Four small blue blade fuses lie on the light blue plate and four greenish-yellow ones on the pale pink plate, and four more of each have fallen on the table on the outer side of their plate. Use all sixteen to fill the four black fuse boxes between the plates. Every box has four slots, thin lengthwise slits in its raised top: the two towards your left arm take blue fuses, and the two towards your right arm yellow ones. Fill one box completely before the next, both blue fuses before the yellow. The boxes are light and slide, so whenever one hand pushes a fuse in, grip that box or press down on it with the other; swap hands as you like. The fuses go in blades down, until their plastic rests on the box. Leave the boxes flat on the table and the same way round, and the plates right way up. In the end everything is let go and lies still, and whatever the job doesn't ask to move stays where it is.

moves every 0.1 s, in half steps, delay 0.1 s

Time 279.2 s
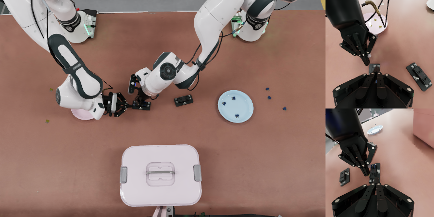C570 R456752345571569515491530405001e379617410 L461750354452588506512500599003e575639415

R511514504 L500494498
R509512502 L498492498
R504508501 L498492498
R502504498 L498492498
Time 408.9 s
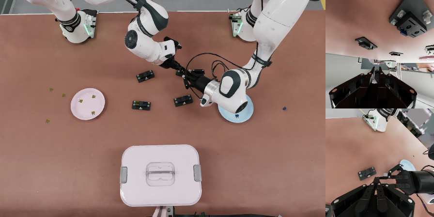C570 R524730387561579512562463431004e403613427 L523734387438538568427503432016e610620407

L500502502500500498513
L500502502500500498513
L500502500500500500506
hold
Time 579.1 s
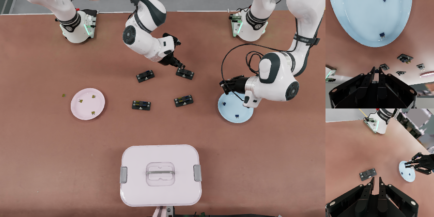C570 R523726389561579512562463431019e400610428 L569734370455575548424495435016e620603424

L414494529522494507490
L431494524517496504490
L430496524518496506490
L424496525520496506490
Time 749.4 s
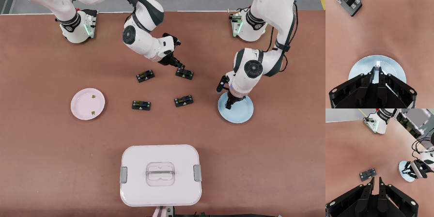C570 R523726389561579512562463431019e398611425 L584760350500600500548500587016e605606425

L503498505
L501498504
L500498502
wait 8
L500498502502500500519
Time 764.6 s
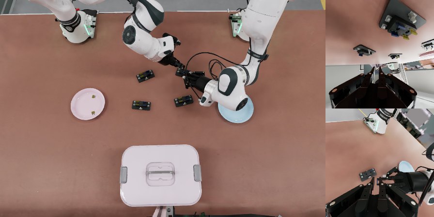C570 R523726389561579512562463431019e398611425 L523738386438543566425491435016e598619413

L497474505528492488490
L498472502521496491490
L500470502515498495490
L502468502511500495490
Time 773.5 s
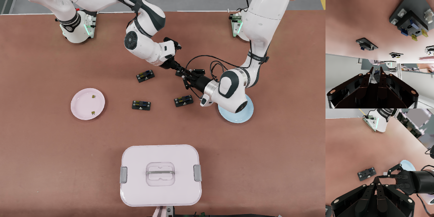C570 R524731387561578512562462431003e399615421 L523734387438539568427503432029e598619412

hold
R499500504
R499500504
R499502504
R499502504
R499502504
R499502504 L501502496
R499498504 L508506488
R497494507 L514510480
R493494506503506503497 L516510480495502505500
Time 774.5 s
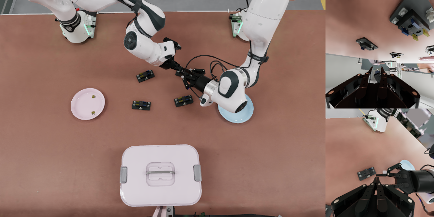C570 R524731386561578512562462431004e399614421 L523735387438538568427503432029e598620412

R489496507507512505497 L514508480488506511500
R479500509512524510497 L511504483476514520500
R474502510519534512497 L511504483467518526500
R483510514520542514497 L515504482461522529500
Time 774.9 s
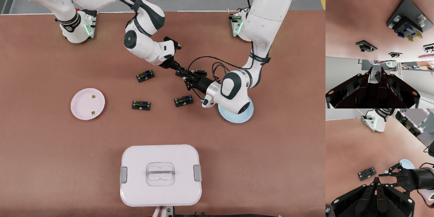C570 R522730387560579511558467426004e400614423 L525735385437538567425492434029e599620411

R495514522521544512497 L518504480458524530500
R510518524521546512497 L524504478456526530471
R520522524521548510497 L526502478454526531471
R526526517519548510497 L529502481454526531472
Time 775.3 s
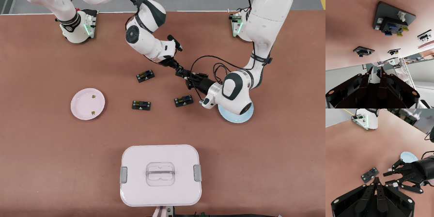C570 R522733390557582508543478413004e403612428 L527736383437540566422468445013e600620411

R532528513519548510497 L527504484454526531487
R535528509518548508497 L528506490453528529500
R540528505518548506497 L527508494453528529500
R539532501518548506497 L527510500453528529500
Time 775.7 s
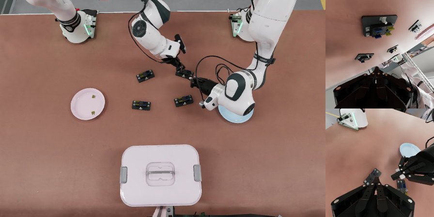C570 R526736394554584503523488403004e410613433 L530737380438543565424446463000e601619411

R541540499518546506497 L528510504454528531500
R540548497517546504497 L528512508453528529500
R540556495517546504497 L527514510455528528500
R538560494515548505497 L525514513455528528500
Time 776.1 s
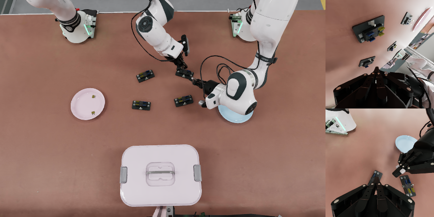C570 R528738395552586499504497400004e415614438 L533739380438546564430431482000e602618411

R535560490515548505497 L524514515455530528500
R532552489513548503497 L522514516455530528500
R530546489513548503497 L522514516455530528500
R526538488511540502497 L520514516455532527500
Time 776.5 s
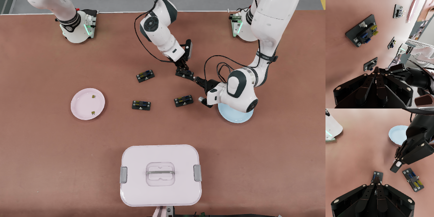C570 R530744395548587495479506402003e421618442 L535743382439549562443418508000e603617412

R522532489508532500497 L518514516455532527500
R519528492504520499497 L516514517455532527500
R516524490502512500497 L514514517455532527500
R516522490502508500497 L514514517455534527500
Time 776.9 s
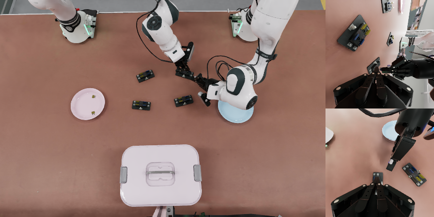C570 R531746395547588492468509406003e423619445 L536746384440552560458415532000e604616413

R516522490500506500497 L514514517455534527500
R517522492500506500497 L512514518455534527500
R517524494 L510514516455534527500
R518524496 L508512517455534527500
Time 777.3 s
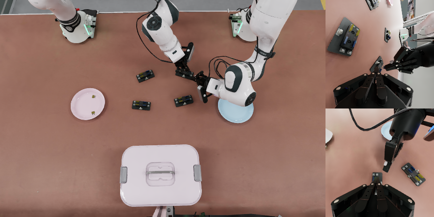C570 R531745395547588492468509406003e423619445 L536749386441555559475418551000e604616413

R518524496 L505512515457534526500
R516524497 L503510514457534526500
R515524495 L501508512460532523500
R515522495 L500504508467526518500
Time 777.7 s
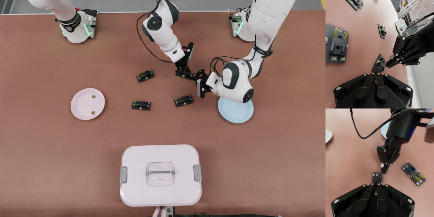C570 R532746395547588492467509406003e424619445 L536753388443559557497429570000e604615414

R513518495 L500502508467526520500
R511514495 L499502506464528522500
R511512495 L501502506460532523500
R509512496 L501500504459534526500
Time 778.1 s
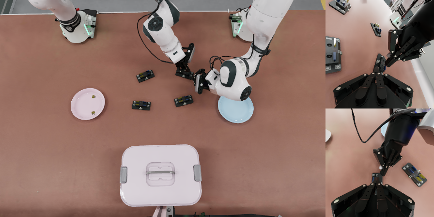C570 R532747394547588492467509406003e424620445 L535754390444560556512439578000e604615414

R510512498 L501496504464528520500
R510512498 L502492502469522517500
R510512498 L502490500480514511500
R510512498 L504488499485508507500
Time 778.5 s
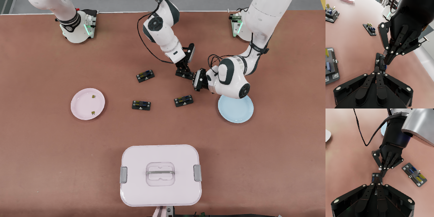C570 R532747394547588492467509406003e425620445 L534756390445563555529453583000e604614415

R509512496 L503490497491504504500
R509512496 L503490497490504502500
R507510496 L503492497492502502500
R505508497 L504490499492502502500
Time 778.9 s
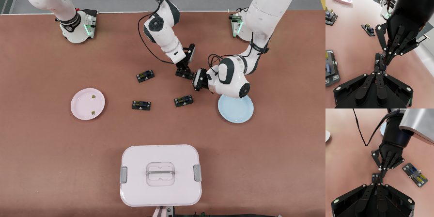C570 R533748394547588491466509406003e425621445 L534755390445563554530454584000e604614415

R503506497 L504490499492502502500
R502504498 L504490499492502502500
L503490497492502502500
L503490497492502502500
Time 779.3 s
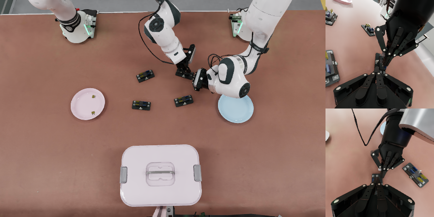C570 R533748394547588491466509406003e426622445 L534755390445563554531455584000e604614415

L504490499494502501500
L504492499
L504494499
L502496500
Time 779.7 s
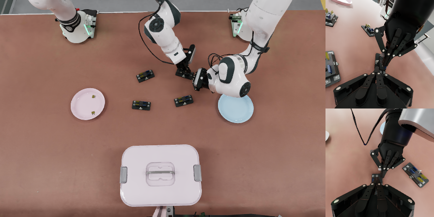C570 R533748394547588491466509407003e426622445 L534755390445564554531456584000e604614415

L502496500
L502496500
L504496499
L504496499
L504496501
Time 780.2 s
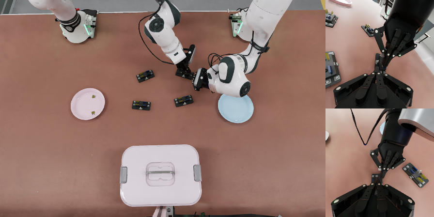C570 R533748394547588491466509407003e426622445 L534755390445564553531457584000e605613416

L502498502
hold
hold
hold
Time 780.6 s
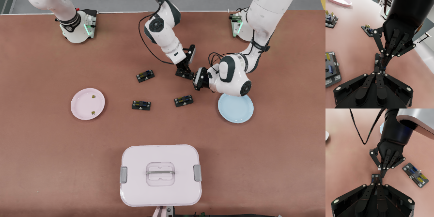C570 R533748394547588491466509407003e426622445 L535754390445564553532457585000e605613416

hold
R500502502 L500506502
R500506502 L499512506
R500508502 L499516506
R500508502 L499520504
R502508502 L498522500
R502506502 L498524498
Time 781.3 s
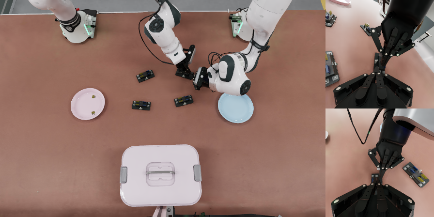C570 R533750394546588491465509407003e426622445 L535755391445565553532458585000e605613416

R502506502 L497524497
R502506502 L495526497
R502504502 L495522497
R502504502 L493520495
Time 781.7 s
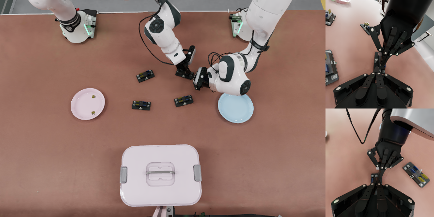C570 R533750394546588491465508407003e427623445 L535756391445565553532458585000e605613416

R503504503 L493516495
R503504503 L492514494
R503504503 L490514494
R503504503 L490512494
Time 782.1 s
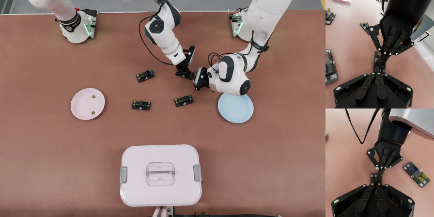C570 R533751394546588490465508407003e427623445 L536757391446565553532458585000e605613416

R503504503 L490512494
R503502503 L492512494
R505502503 L492512494
R505502503 L492512494
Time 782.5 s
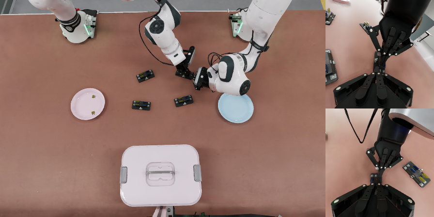C570 R533751394546588490465508407003e427623445 L536757392446565553532458585000e605613415

R502502502 L492510494
R502502500 L490508494
L490506494
R502500498 L492504494
R502502500 L492504494
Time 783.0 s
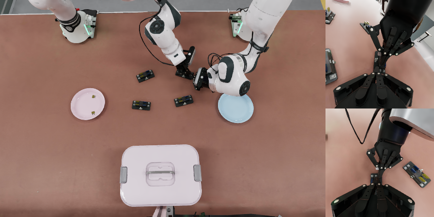C570 R533752394546588490465508407003e427624445 L535757391445565553532458585000e605614415

R503502503 L493504495
R503502505 L495504495
R504504507 L495504495
R501506506 L495504497
R501506504 L495504497
R500506502 L495504497
R500506500 L495504497
R502504502 L495504497
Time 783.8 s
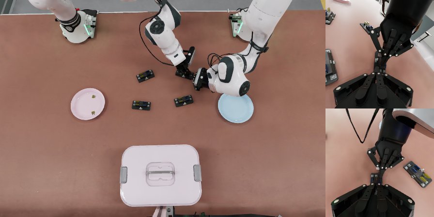C570 R533753394546588490465508407003e428624445 L535757391445565553532458585000e604614415

L495504497
L495504497
L495504497
L498504498
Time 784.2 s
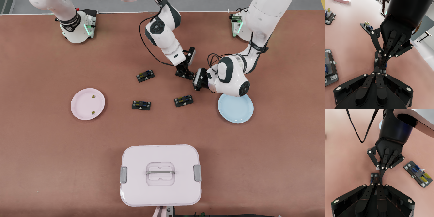C570 R533753394546588490465508407003e428624445 L535757391445565553532458585000e604614415

L498504498
L500504498
L500504498
L500504498
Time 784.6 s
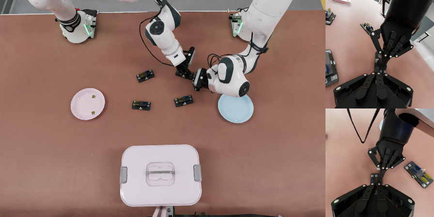C570 R533753394547588491465509407003e427625444 L535757391445564553532457585000e604614414

L500504498
L500504498
L500504500
L500504500
L500504500
R500498500 L500500500
R500496502 L500496500
R500496502 L500488500
R500496502 L500482500
R500496502 L505474503
R500496502 L511468504
L515464505
L520458506
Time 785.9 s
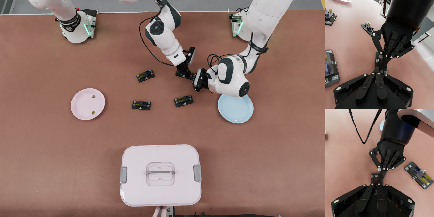C570 R534753394547588491466509406003e427625444 L535757390445564553532457585000e604614414

L521454510
R496498501 L522452514
R496498501500500500514 L524452517
R496496501500500500507 L525452519
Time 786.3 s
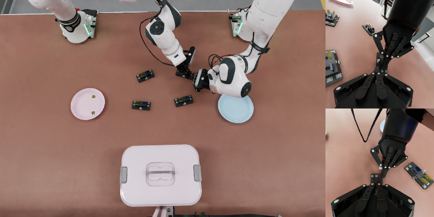C570 R534753394547588491466509406003e427625444 L535756389444564552531458585000e605614415

R496492501500500500507 L528454523
R496486501500500500495 L530454522
R494480501 L528458523
R490474502 L526460523
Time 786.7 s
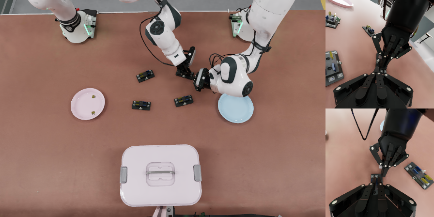C570 R534752394547588491466509406010e427624444 L536754389443564552531458585000e606613415

R486468503 L526464523
R483462506 L524466523
R479462507 L524466523
R475464508 L523466521
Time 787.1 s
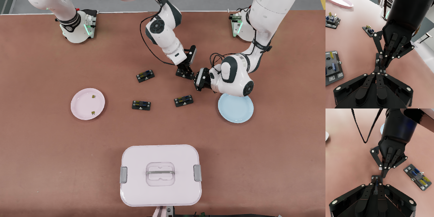C570 R535749394548587491466509406010e427623444 L536754389443564552531458585000e606612416

R471472509 L523466521
R466478512 L523466521
R460482515 L523466521
R457486518 L523466521
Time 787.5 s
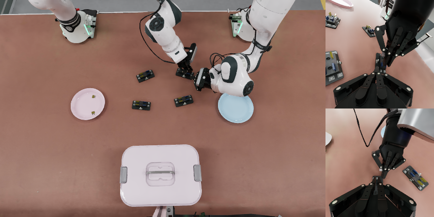C570 R535746394549587491467509406010e425621445 L536754389443564552531458585000e607612416

R459486517 L520468518
R464486514 L514472509
R470488511 L507478503
R474488510 L502488498
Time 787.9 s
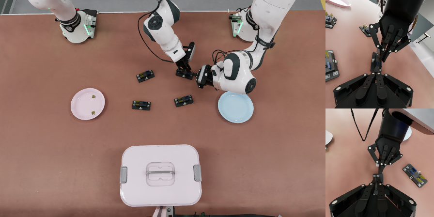C570 R533745395548587491467509406010e424620446 L539750392444564553532457585000e608609419

R475490508 L499498496
R475490508 L497502495
R477490507 L497504495
R477490507 L496504493
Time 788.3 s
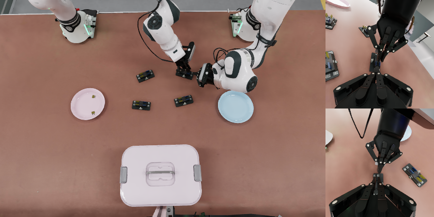C570 R533745395548587491467509406010e424619446 L539749392445564553532457585000e608608420

R477490507 L494504493
R477490507 L494504493
R477490507 L494504493
R479490507 L494504493
R483492506 L494504493
R490494502 L494504493
